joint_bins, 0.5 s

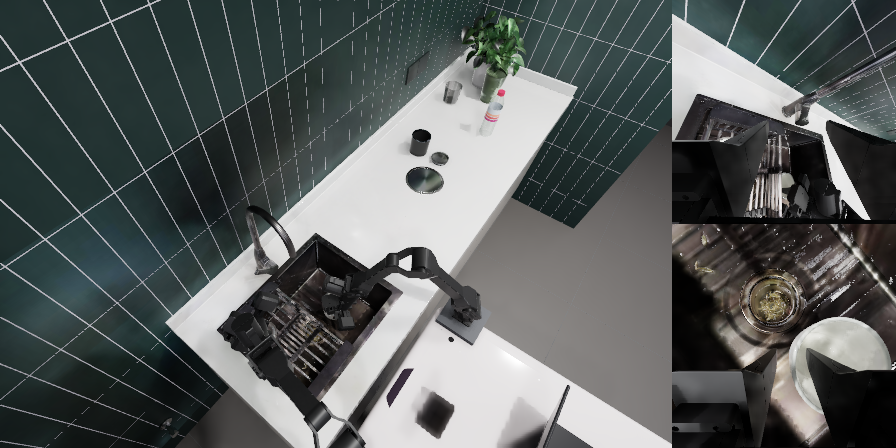R joints 29 133 70 -6 -6 -20, 386 -77 -135, 26 27 -93, 76 -65 3, 30. L joints -10 100 75 -3 19 -40, 500 161 189, 76 -47 -44, -5 -73 69, 60. Camera 35 366 1211, 36 -46 -81, -79 -62 0

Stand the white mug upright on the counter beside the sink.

128 133 129 133 128 128 0 128 128 128 128 128 128 177
